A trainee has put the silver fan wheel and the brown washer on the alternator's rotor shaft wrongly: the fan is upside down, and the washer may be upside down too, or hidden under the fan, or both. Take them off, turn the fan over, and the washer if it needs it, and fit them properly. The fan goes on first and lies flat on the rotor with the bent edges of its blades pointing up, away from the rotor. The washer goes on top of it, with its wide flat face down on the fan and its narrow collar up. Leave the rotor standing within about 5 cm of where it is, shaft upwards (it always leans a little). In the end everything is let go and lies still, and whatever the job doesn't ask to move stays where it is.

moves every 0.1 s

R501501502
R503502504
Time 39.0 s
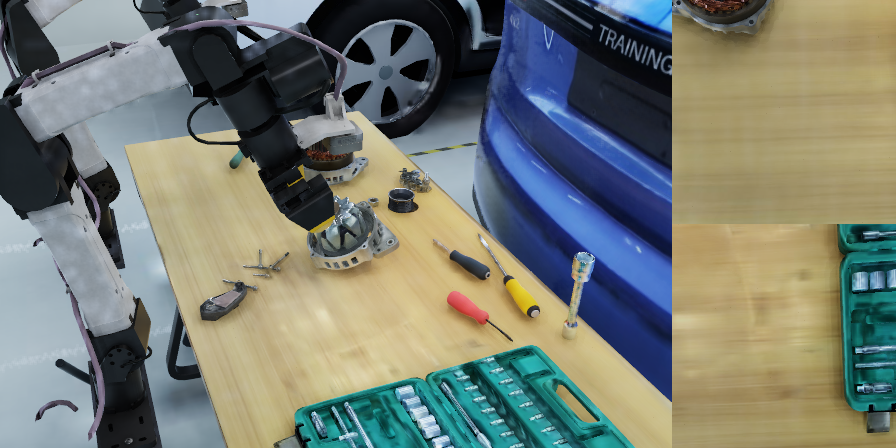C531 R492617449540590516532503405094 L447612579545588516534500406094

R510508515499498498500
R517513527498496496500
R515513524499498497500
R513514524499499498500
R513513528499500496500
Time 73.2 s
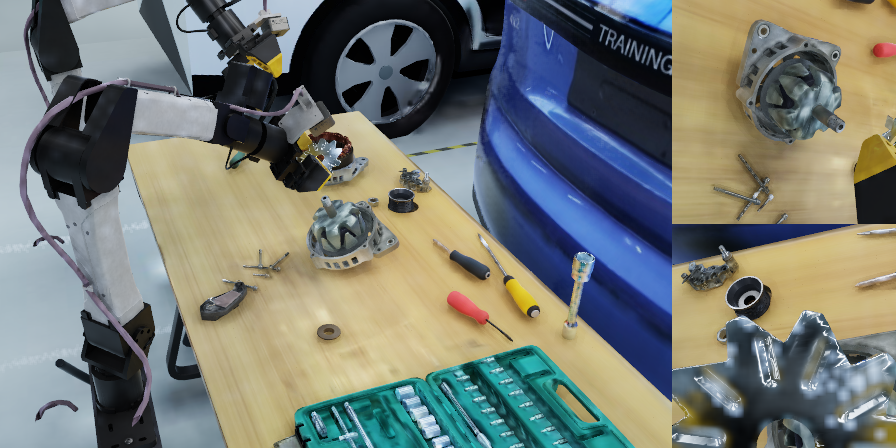C531 R494639529569551552539534414077 L471618564560575473542441431094

R501508510523494510490 L522504467467498501500
R500506510523493510490 L521504467467498503500
R499504509523491510490 L519503468467499504500
R497502509523490509490 L518502468467499505500
R495501506523488509490 L516502468468500506500
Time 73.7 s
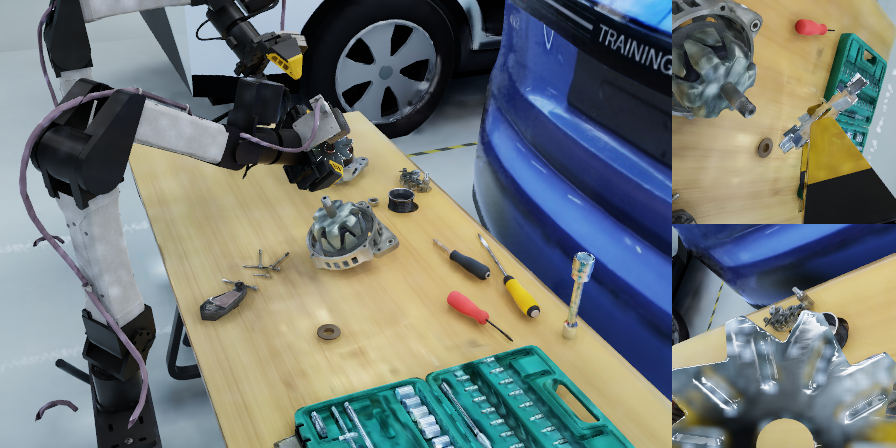C531 R498635533564533570540563433077 L479619554560562450546422458094

R493501504522487509490 L514501468468501507500
R491500502521486508490 L511501469468501509500
R489499500521484507490 L510501470468502510500
R486498497520483506490 L508500470468503511500
R484500494519481506490 L507499471468504511500
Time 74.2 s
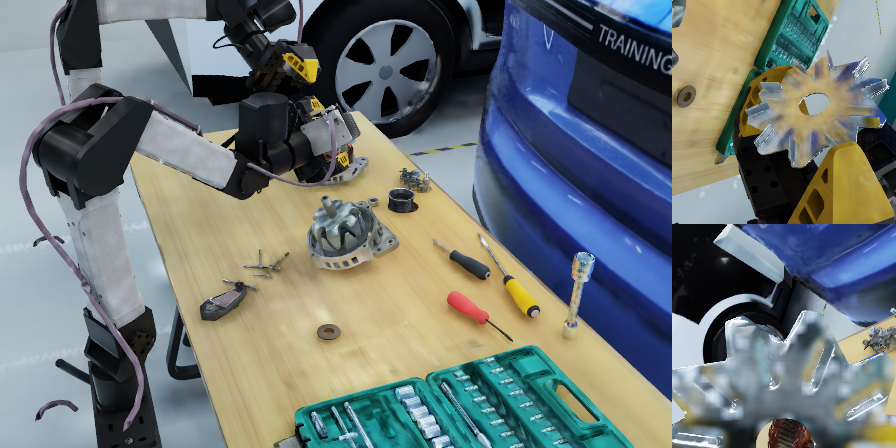C531 R499626532554506584545582465077 L484619545555547431553417486094

R480500491517479505490 L506499471469505512500
R477502489515479504490 L504499473471505512500
R479510493509482504490 L501499479478505510500
R479513493505484504490 L500499481483504508500
R481513493504485503490 L500499483487503506500
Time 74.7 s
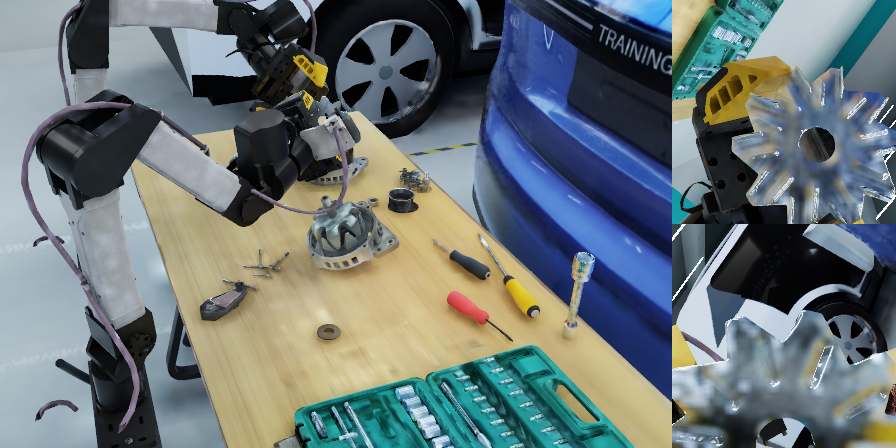C531 R495620528539487591550586491077 L486619538549533420560420504094

R482511491504487502490 L500500483489503505500
R484511492503488501490 L498500485491503506500
R485514493501490502490 L497498486492503505500
R488516496499492502490 L497498489494502503500
R489516496499493502490 L498499489495502502500
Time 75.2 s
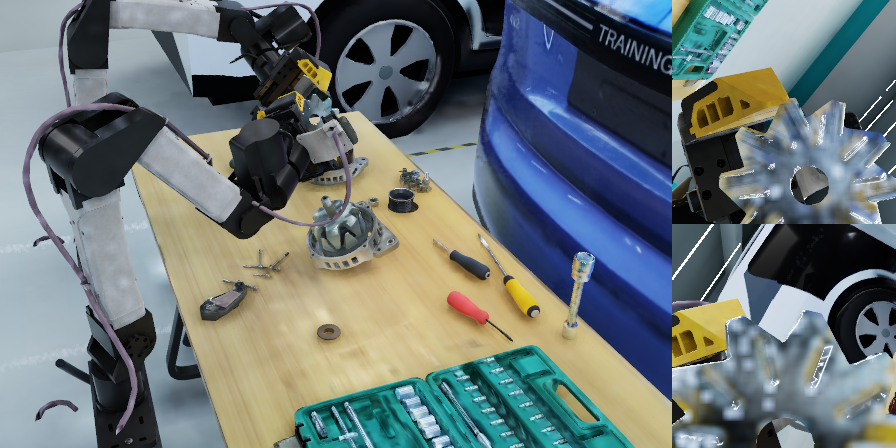C531 R491618526530479593551586503077 L487620535547530417564423508094

R489513494500493501490 L497498488496502502500
R489513493500493501490 L497496486496502501500
R490515494499493501490 L497496487497502500500
R491516496498494501490 L495495490497502501500
R493517497497496502490 L494494492
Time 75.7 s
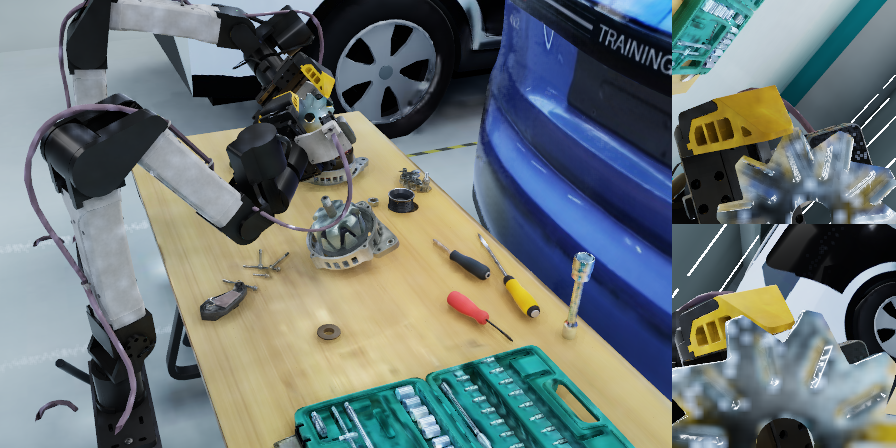C531 R490617524525476594552585508077 L488621532546529416565425510094

R494516498497497502490 L494493494
R495515498497497501490 L494494494
R495515498497497501490 L494493494
R495515498498498501490 L494493494
R495515498498498501490 L494493494
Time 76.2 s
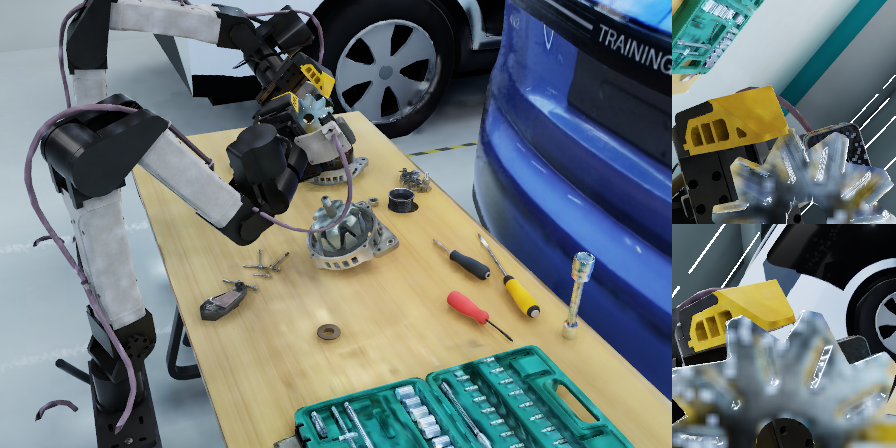C531 R489618524524476594552585508077 L488621532546529416565425510094

R496515498497498501490 L495493494
R495516498497498501490 L494493494
R495515498497498501490 L495494494
R496515498497498501490 L495495495
R496515498497498501490 L496496495
R496515498497498501490 L496496495
R496515498497498501490 L496496495
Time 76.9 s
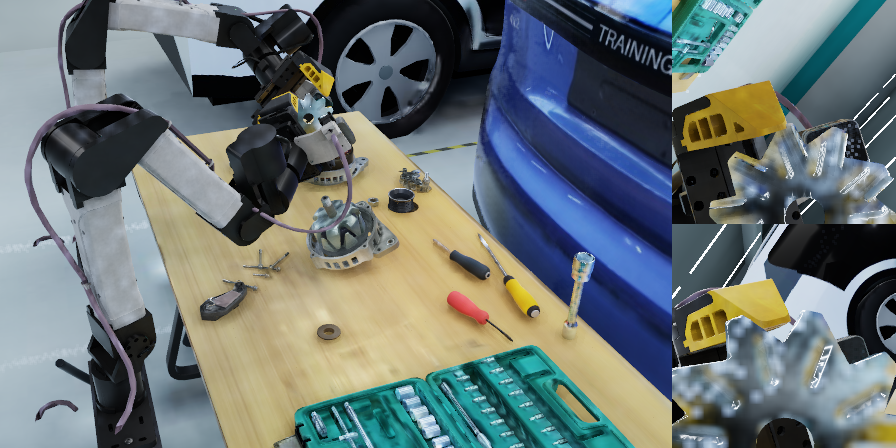C531 R489618524524476594552585508077 L488620532546529416565425510094

R496515498497498501490 L496496495
R496512499498498501490 L496496496
R497508499 L496496496
R498503499 L497497498
L498498498
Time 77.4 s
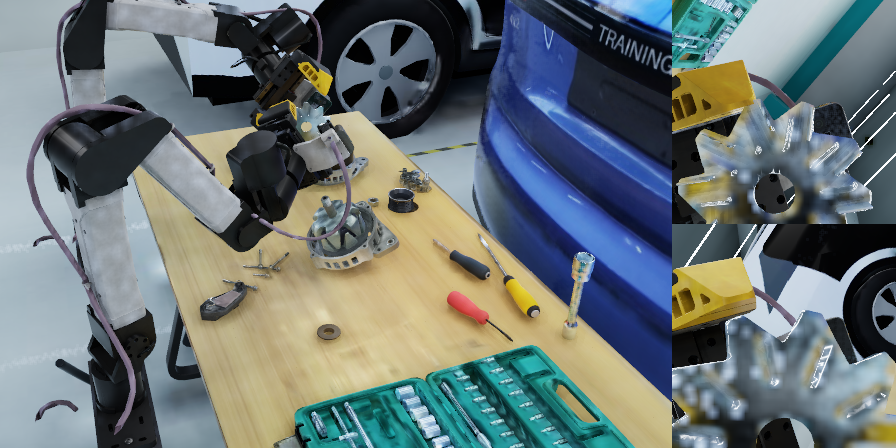C531 R488621524523478595550586508077 L487619531546529416565425510094

L498499499
L498499498
L499499499
L499499499
L499499499
L499499499
L499499498
L499499498
L499500496
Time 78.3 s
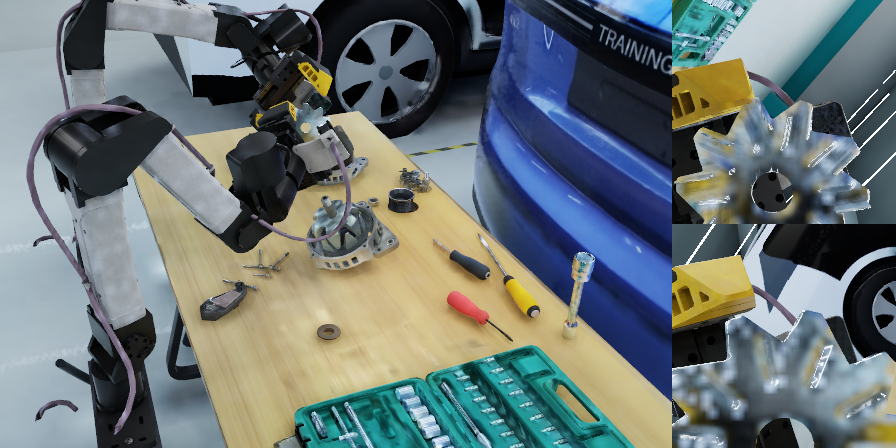C531 R488621524523478595550586508077 L487620531545528416565425510094

L500501494
L500502491
L501503490
L501503490
L502503491
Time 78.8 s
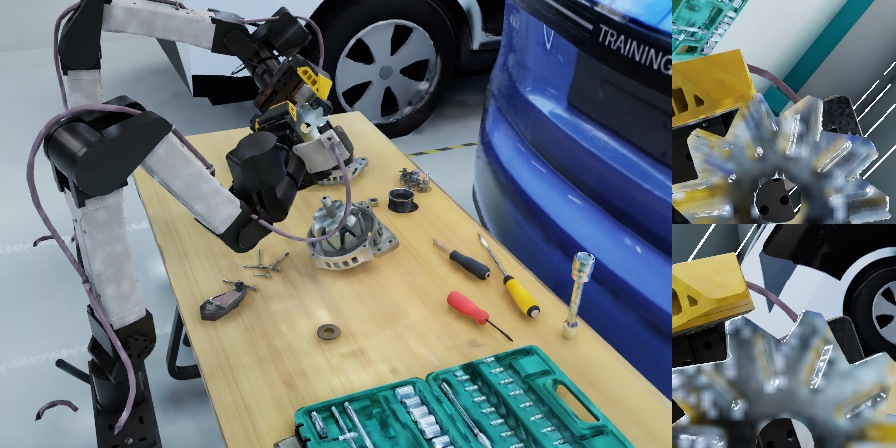C531 R488621524523478595550586508077 L487620527544527414564424509094

L502503495
L502503495501497502500
L503502495501497501500
L503502495501498501500
L503502497501498502500
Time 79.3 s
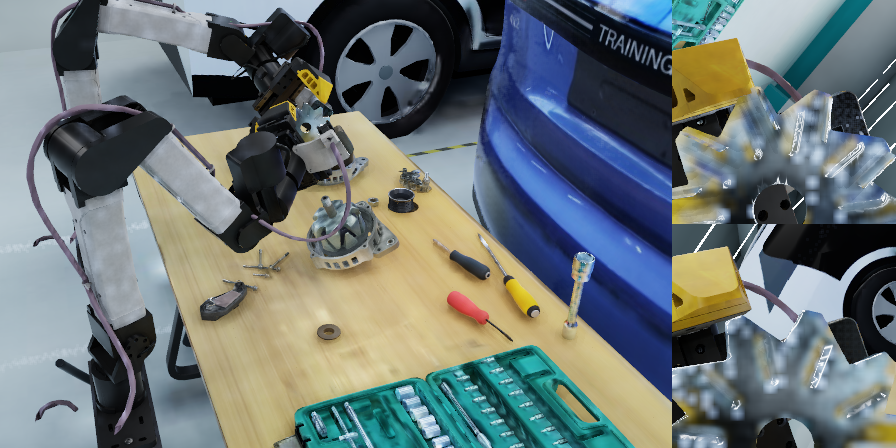C531 R488621524523478595550586508077 L487620524544526414564424510094

L503503498502498501500
L503503499502498501500
L503502500
L503502502
L503502502
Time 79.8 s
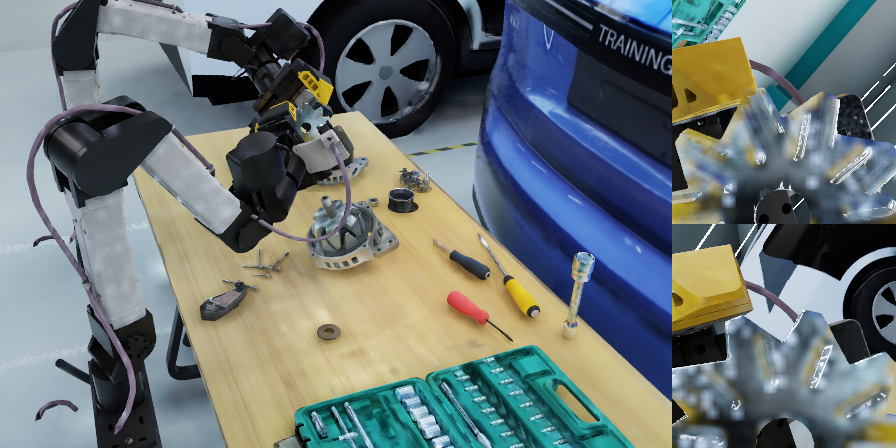C531 R488621524523478595550586508077 L487620523544527414565425510094

L503502502
L502502502
L502502502
L502502502
L502502502
L502502502
L502501502
L502501501
hold
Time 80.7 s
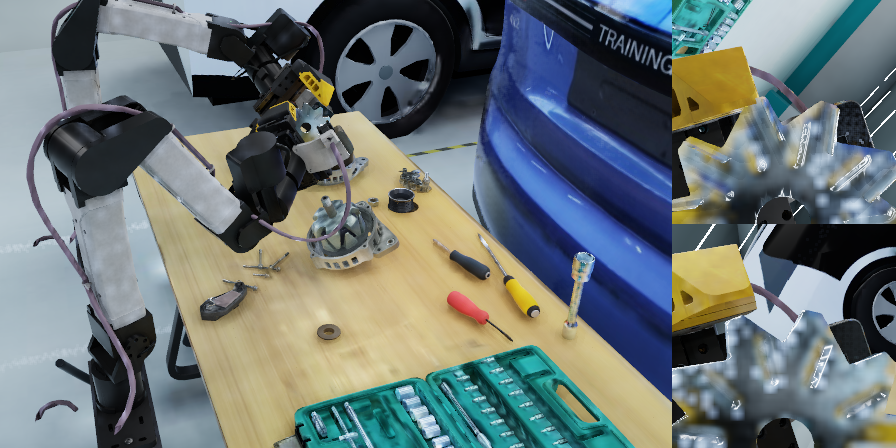C531 R488621524523478595550586508077 L488621523545528415565425510094

hold
hold
L500500500500499499471
L500499500500500499471
L499500500500500501485
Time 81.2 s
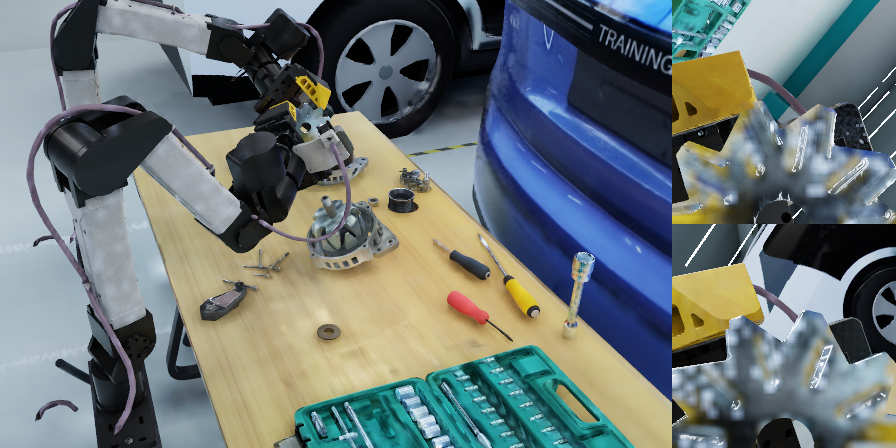C531 R488621524523478595550586508077 L488621523546528416564424510077

L500500500500500501489
L500499500500500500489
L500499500500500501489
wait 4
R500500501500500500518
R500500501500500499518
R500500501500500499512 L501498500
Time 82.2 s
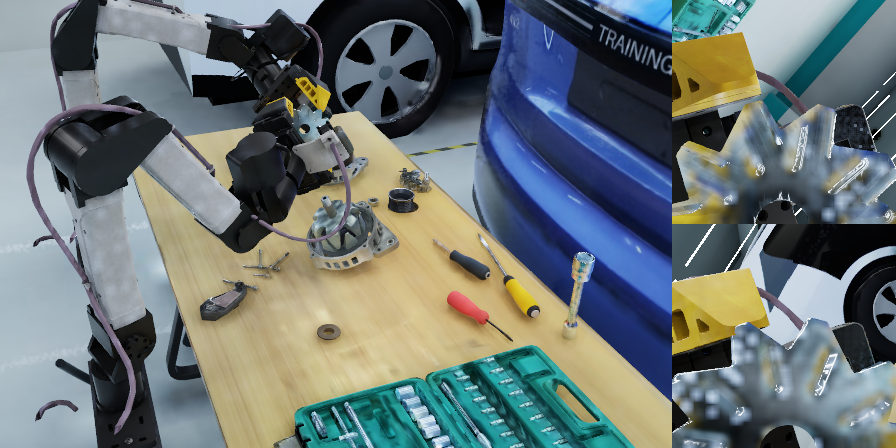C531 R488621524523478595550586508093 L487621523545529416566426510077

L501497500
L501497500
L501497500
L501497500
L501497500
R501500500 L501497501
R501500499 L501497502
R502500492 L500498509
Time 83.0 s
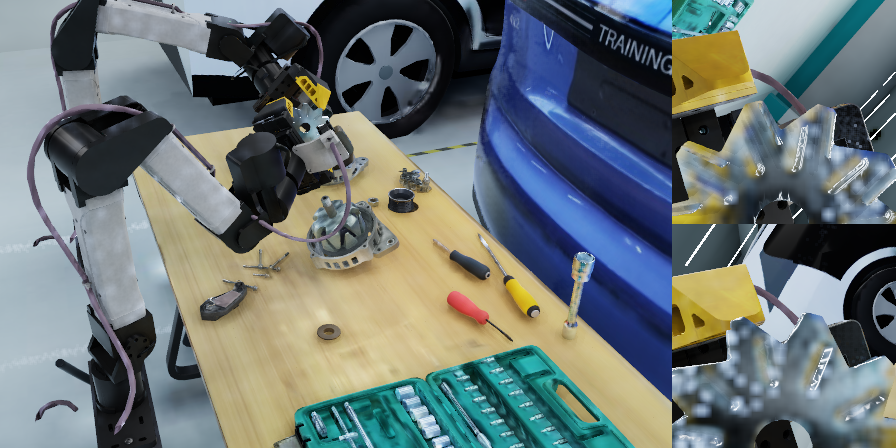C531 R488621523523478595551586508093 L487621523545529416566426510077

R504501486499501500500 L498499515
R508507483496503500467 L499502518502501496490
R510510483494505500467 L501505520505501493490
R514516486489509498484 L503511511510502490490
R518521489485512497500 L504515504515503487490
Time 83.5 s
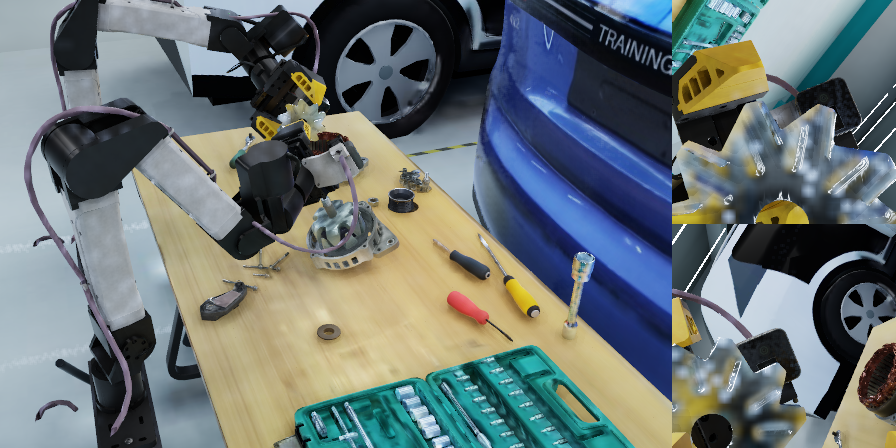C531 R493627519528486595548588498061 L486621527546531417563423506077

R520524490483514494500 L506519499519503486490
R523523489482515492500 L506522496522502486490
R523521486480515490500 L505523493523502485490
R522518485479514489500 L503524495524502485490
R521513483479512488500 L501523497525502485490
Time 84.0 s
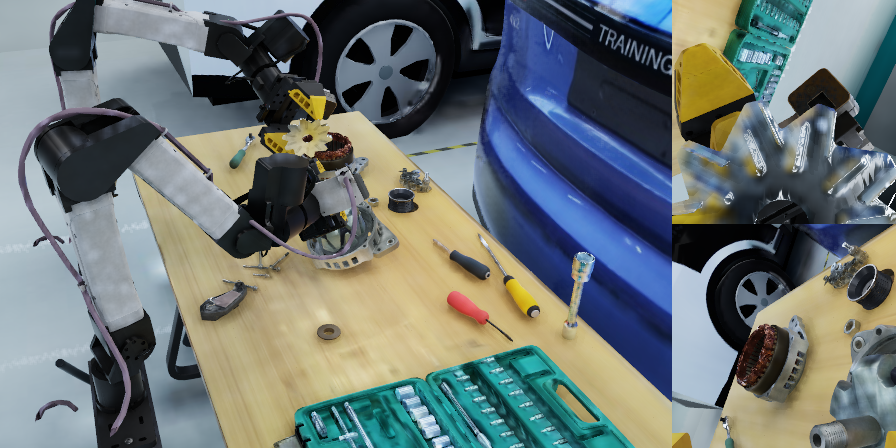C531 R498647514542519589543582462061 L488627525550543425546413481077

R520511483479511487500 L501520498525502485490
R519509482478509487500 L501519499526502485490
R517509481478508488500 L501519499526502485490
R515507479477506488500 L501518501526502485490
R513507478477504488500 L501518502526502485490
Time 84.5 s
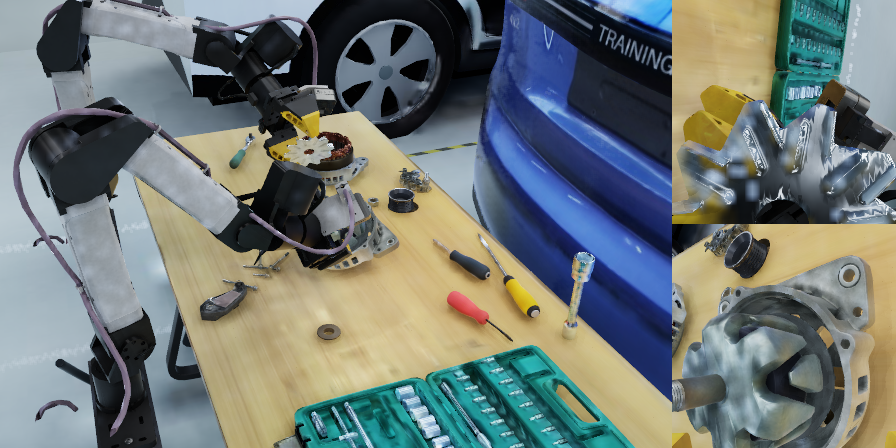C531 R500661506548546575543562434061 L489631522557553437527416453077

R511506476477502489500 L501517503526502485490
R509506476476501490500 L501516504526502486490
R507504475476500491500 L500515504526502487490
R506502475477498491500 L500514505527502486490
R504501474477497491500 L500513506527502486490
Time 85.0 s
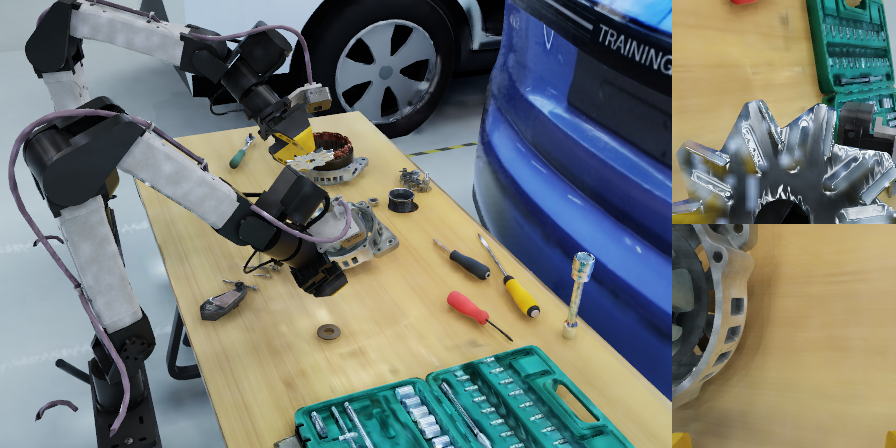C531 R498672495546569556545536419061 L490634520564558450508430429077

R503501473477496492500 L500512507528502487490
R501500472477494493500 L500511508528502487490
R500499472477494494500 L499510508528502487490
R502498474479494495500 L498509509528501487490
R503498475481495496500 L498508509528501488490
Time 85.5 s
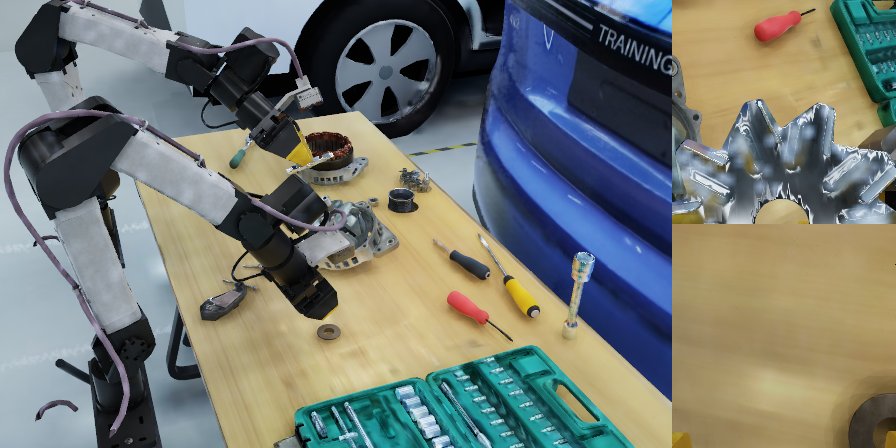C531 R493679484539585535553511416061 L489635519573559464493455411077

R509501479486498497500 L497506510529500488490
R512504482490501499500 L497506511529500488490
R513505487494502500500 L496505512529499489490
R511505491496503501500 L496504513529499489490
R509499495 L495503513529498490490
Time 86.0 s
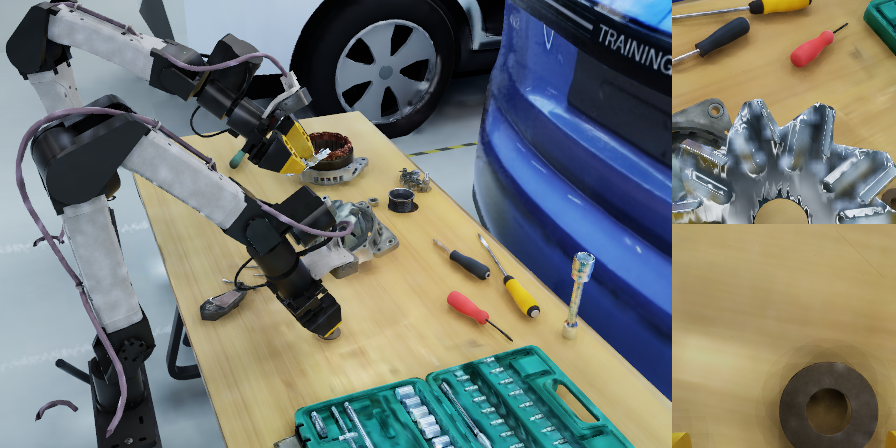C531 R494683478537589526553503416061 L489634519580555478485484403077

R509495499 L494503514530498490490
R508492500 L496508515527497493490
R508492500 L498514517524496496490
R508492500 L503526519519495501490
R508492500 L506533518514494505490
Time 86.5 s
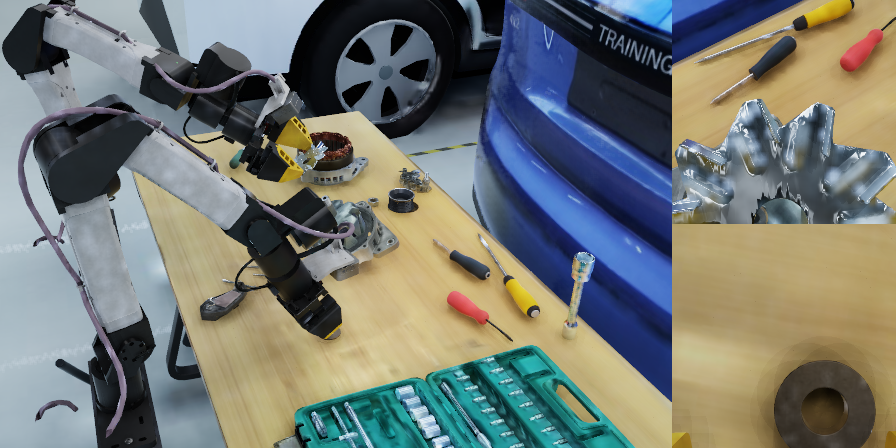C531 R494684477537589525553502415061 L488635522586551494484514402077

R508492500 L507534515509495506490
R508492500 L506535513507495507490
R506494500 L505531513505496506490
R503497500 L505529513505496506490
L504526513504496505490
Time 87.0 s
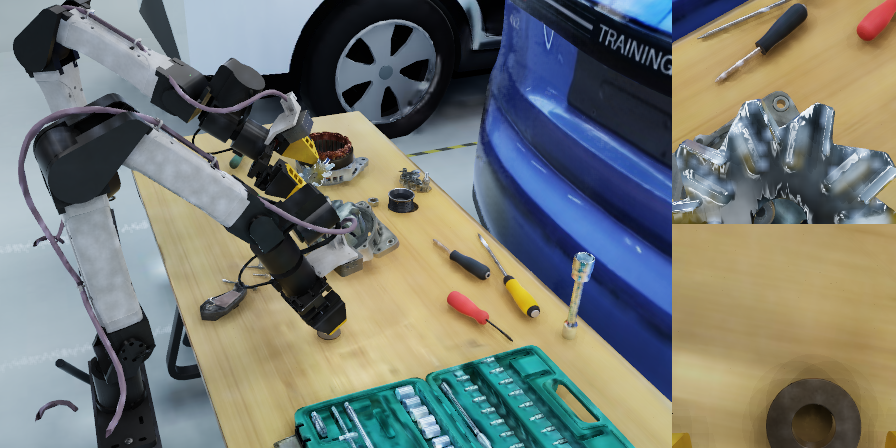C531 R496682478539589525553501415061 L491643523583556498485519403077

L504524513503496504490
L504521513503495504490
L503523513503496504490
L503523513503496504490
L502519513503496503490
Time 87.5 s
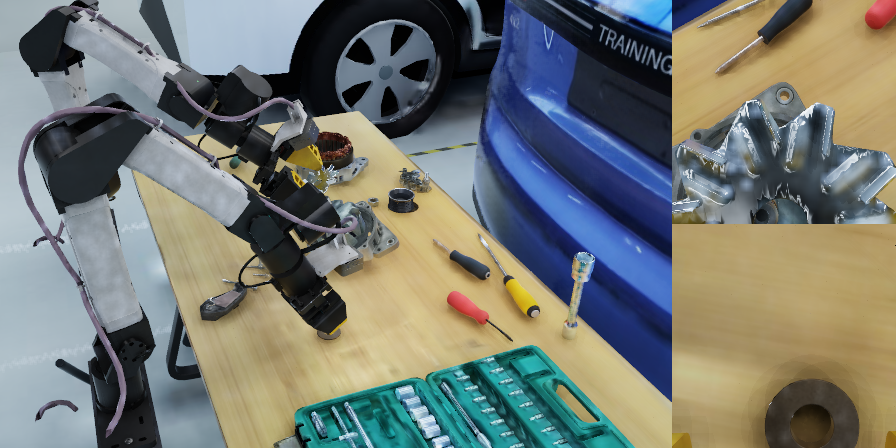C531 R496682478539589525552501415061 L492646524582558499486520403077

L501520512503496504490
L501520511503496504490
L501518511503496503490
L500515511503496502490
L500513511502496502490
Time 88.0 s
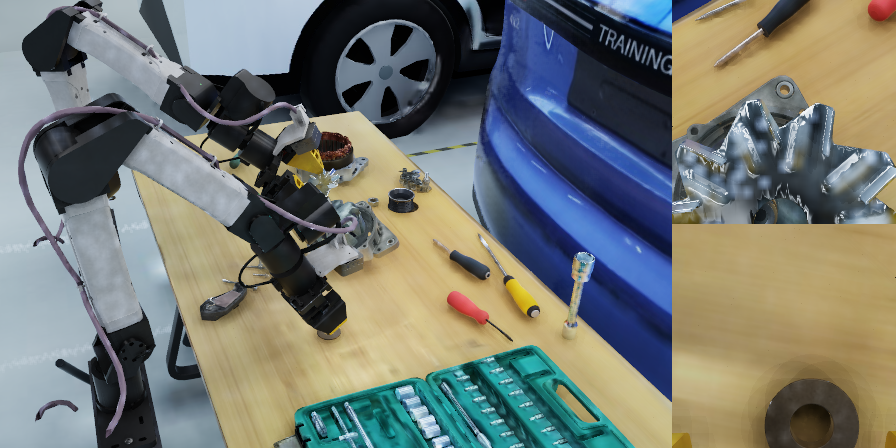C531 R496682478539589525552501415061 L493648524581559500486520403077

L500514511502496502490
L499514511502497502490
L499514511502497502490
L499515511502496503490
L499515511502497503490
L499515510502497503490
L499515510502497503490
L499515510502497503490
L499515510502497503490
L499515510502497503490
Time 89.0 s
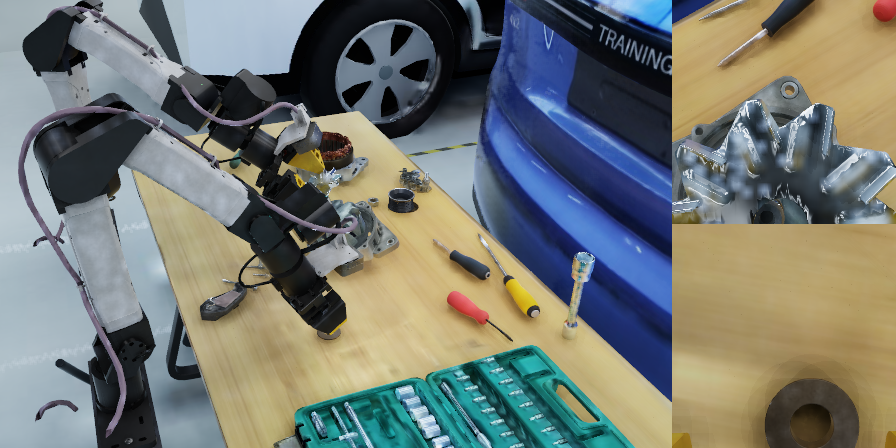C531 R496682478539589525552501415061 L493648524581559501486520403077

L498513508502497502490
L498509506502498502490
L499504504
L500501502
L500501502
L500501502
L500501502
L500501502
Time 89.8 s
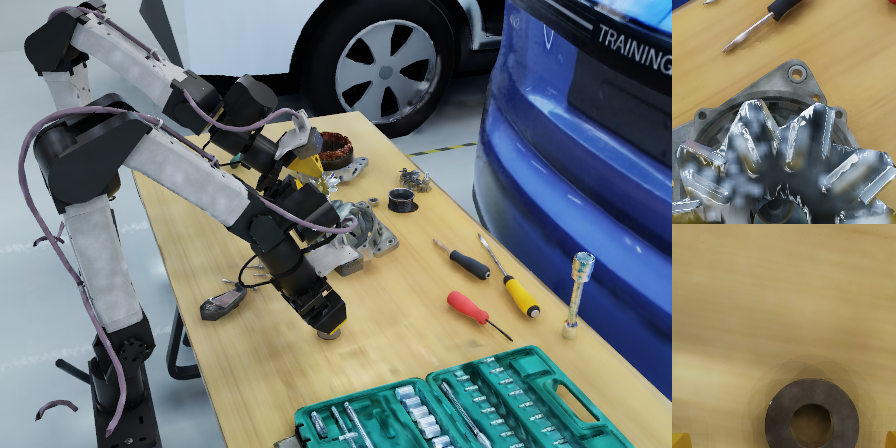C531 R496682478539589525552501415061 L493651526580560503488521403077

hold
hold
L500501501
R500501499 L501502501
R501505498499500501491 L502505502501499500490
R502508496499501502491 L504507503502498500490
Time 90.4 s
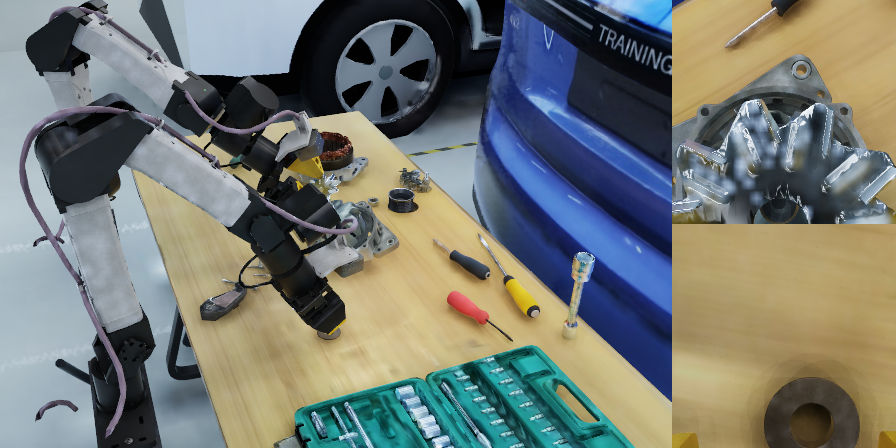C531 R496682477538589525552501415056 L493652527579561504488522403077

R503510495 L504507503502498500490
R504510496499501501500 L504507504502498500490
R504508497 L504504503
R503509498499500501500 L503505502501498500490
R503510498 L502507501
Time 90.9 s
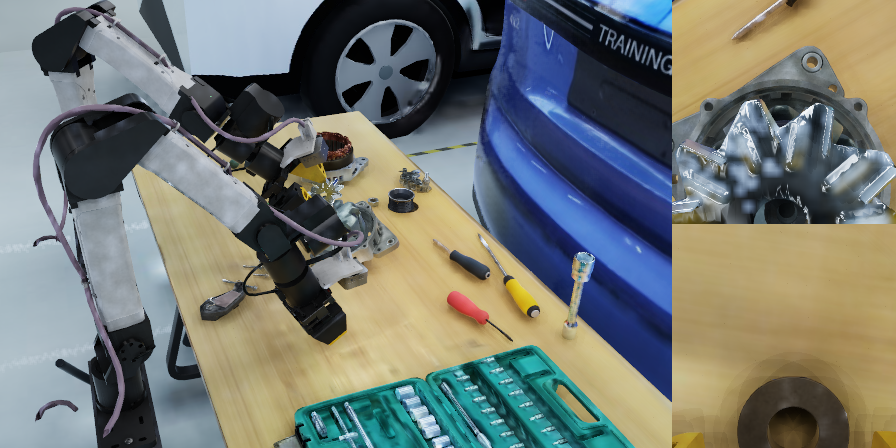C531 R497687476535591522550501413052 L494655528578562508491525404077

R503509499499500501500 L502507501501499501490
R502506499 L501508500
R502503499 L501509501501499502490
R503500499 L500512502502498503490
R503499500 L499513503502498503490
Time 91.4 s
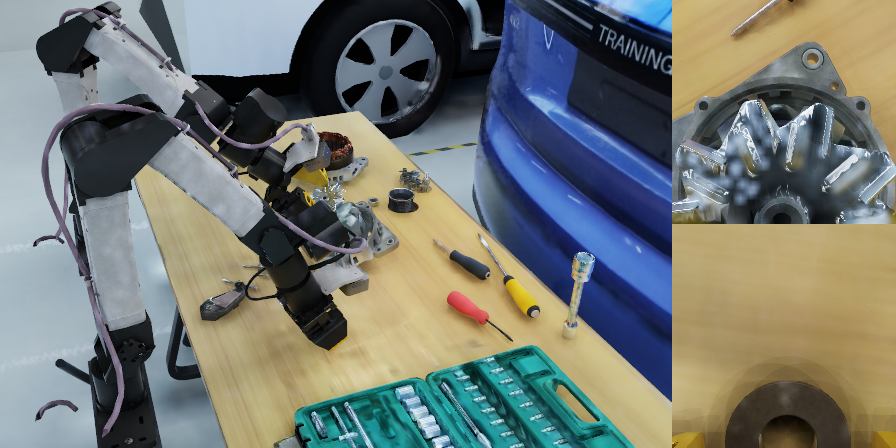C531 R497689475534592521549502413052 L495657528578562509491525404077

R502499500 L499513504503498503490
R502499500 L498514502502498504490
R502499500 L498516502502499504490
R502499500 L500514502502498503490
R502499500 L502513502502498502490
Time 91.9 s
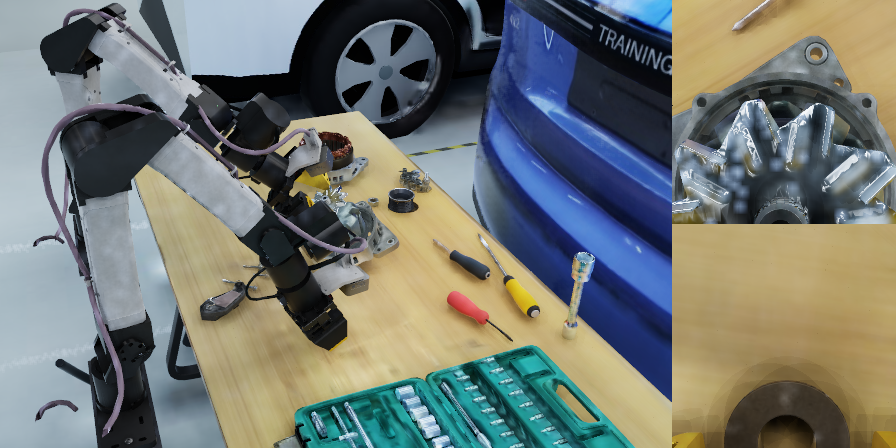C531 R497689475534592521549502413052 L496659528578562510492526404077

R502499500 L504512503502497501490
L506512503502497500490
L504507503502497499490
L502504503
L501503502
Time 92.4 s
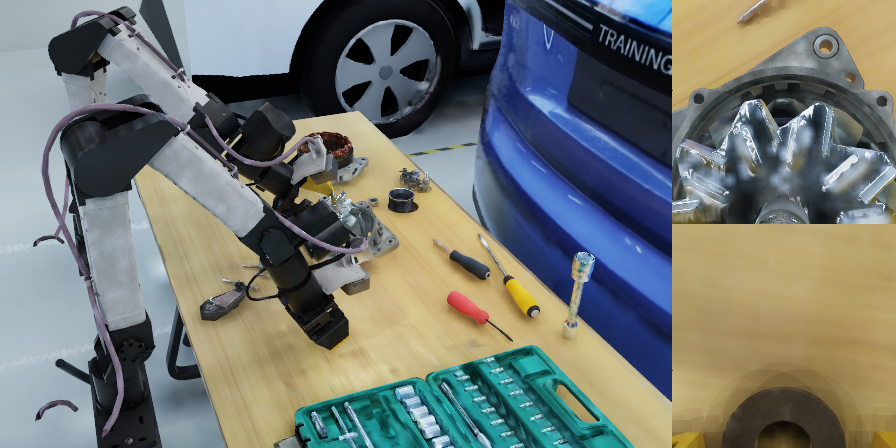C531 R497689475535591521550501413052 L498662529577562514494528404077

L499503501501499500490
L499502501
L499502501
L499502501
L499502501
L499502501
L499502501
L499502501
L499502501
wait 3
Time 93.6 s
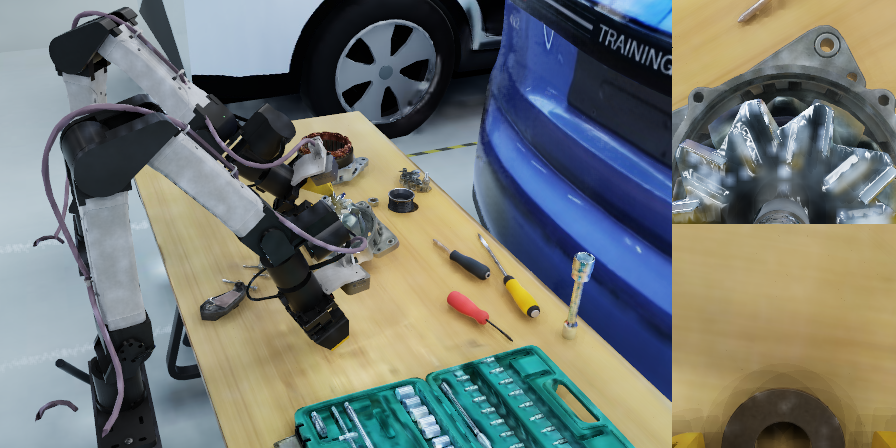C531 R497689475535591521550501413052 L498663529577562514494529404077

hold
R500501500500500500471
R500501500500500500471
R499501500500500500486 L500503501
R499501500500500501489 L501504501
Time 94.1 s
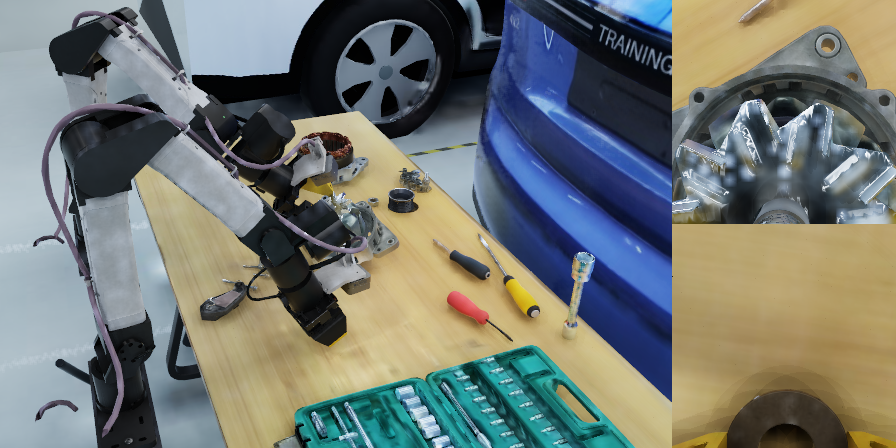C531 R498689475535591521550501413035 L498663529577562515495529404077

R498501500500500501489 L501505501500500502490
R499501500500500501489 L501505501
R499500499 L501503500
R499499499 L501503500
R499491499 L501502500500500501518
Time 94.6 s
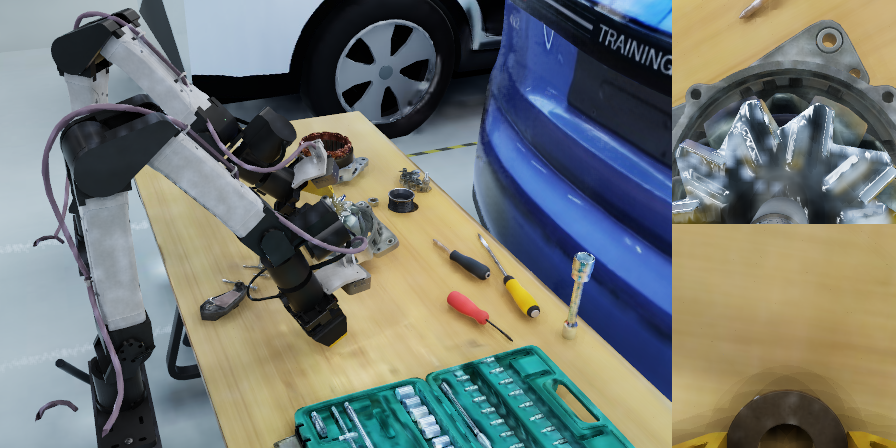C531 R497689475535591521550501413035 L498664530577562516495530405079

R499483500 L501501500500500501518
R501468501 L501501499499500501512
R506454504502500497490 L501500497
R510456506503500495490 L501500497
R510458506503500495490 L500499497
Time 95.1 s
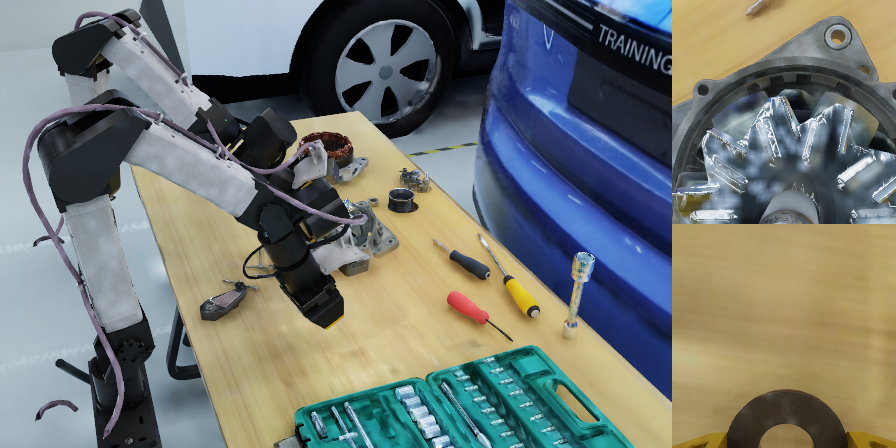C531 R496678474533592520550501413035 L498664530577562517496531405093

R505461503 L500497496
R504468503 L497489494
R507474504502500496490 L494480492
R505484503 L491465490
R502490502 L491451485497502497500
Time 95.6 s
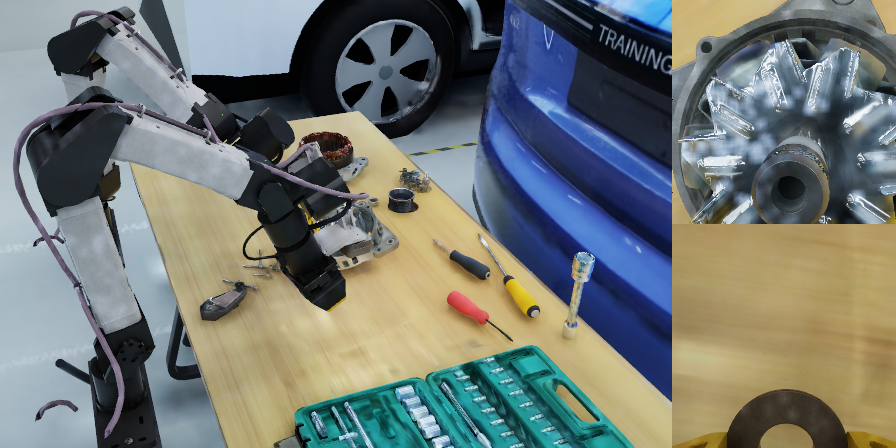C531 R497671475534592521550501413035 L493665532571567520495534406093

R502491502 L500449483495503493500
R503490502 L503443482492502491460
R502490502 L499447483491501494460
R502490502 L499457484485501498469
R503490502 L504463485479499499487
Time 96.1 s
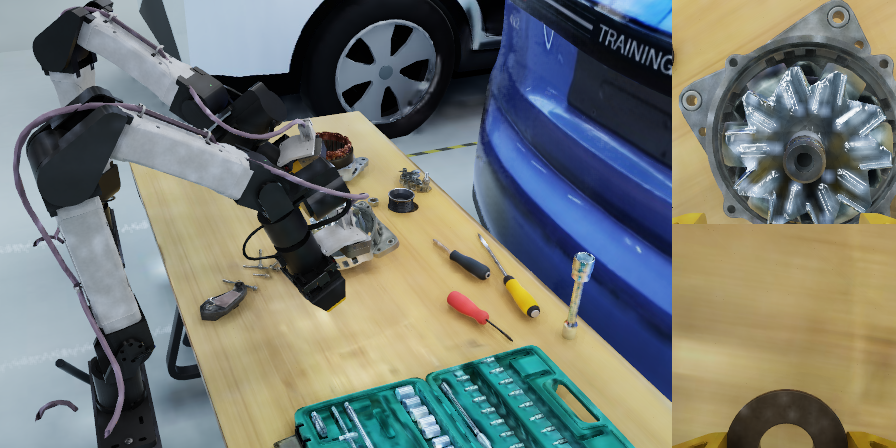C531 R497671475534592521550501413035 L490654529570568520496532405048

R503490503 L506474487474498502494
R503490503 L506483489470497504500
R503490503 L506487489468497506500
R503490503 L505491487468497508500
R505489507504501497490 L504492485468497508500
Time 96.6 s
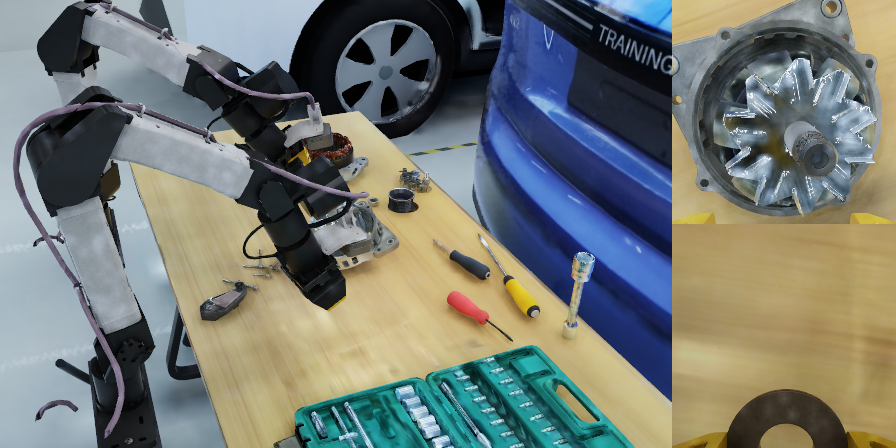C531 R497671475534592521550501413035 L490652531561579508503507400042

R508490511506502496490 L503490484467496508500
R512490521512504495490 L502488484467495508500
R515489529518506494490 L502485485467495508500
R513489536523507495490 L501483484468494508500
R508492538525506498490 L501481485468494508500
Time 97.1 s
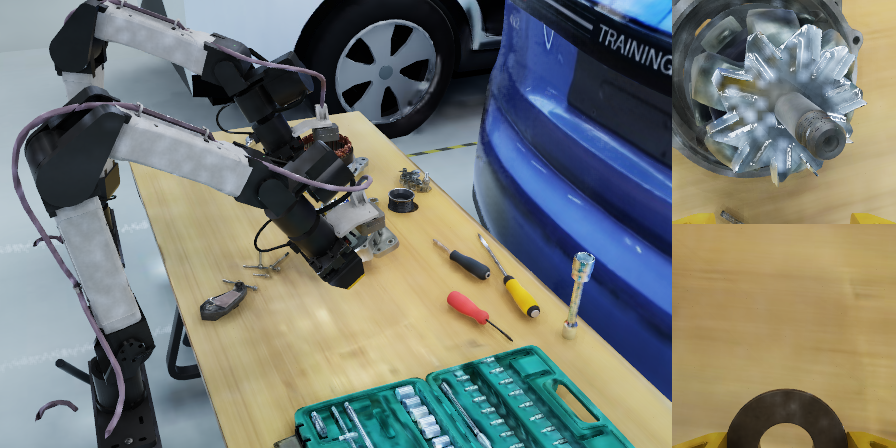C531 R507663483550580535545510412035 L488653532547587487518476405042

R502497537525505501490 L501479484468493508500
R497501536525504504490 L501477485468492508500
R494501536525503506490 L500475485469492508500
R492501535525501507490 L500474486469492508500
R490500534525500508490 L500472487469492507500
